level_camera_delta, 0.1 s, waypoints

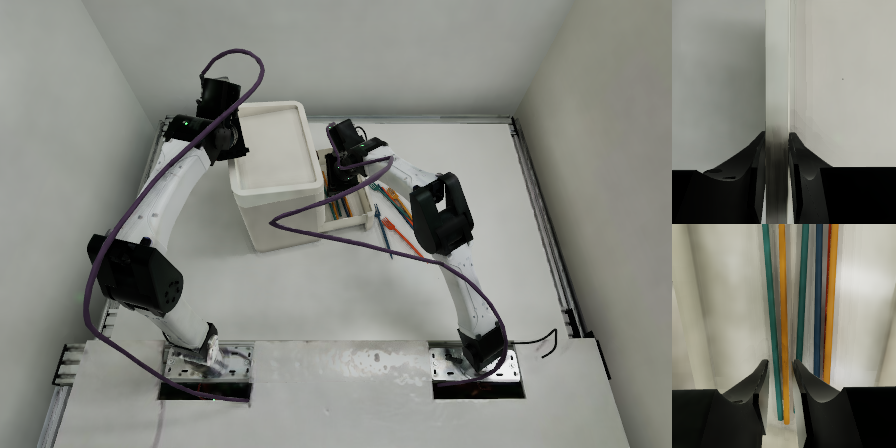R -6 906 630, -34 87 36, 93 27 24, 16. L -239 688 591, -18 70 69, 97 0 25, 15. Camera 950, 0 87 50, 100 0 0

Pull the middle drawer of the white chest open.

R520440510502499499501 L500506502498501499485
